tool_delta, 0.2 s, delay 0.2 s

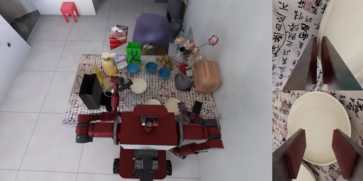R 396 1272 450, -3 87 50, 34 48 -81, 33. L -88 1275 683, 43 89 17, 82 -46 33, 4. Camera 1375, -1 89 46, 100 2 0

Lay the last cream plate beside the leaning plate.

R500503501500500500501 L497498497500499501496
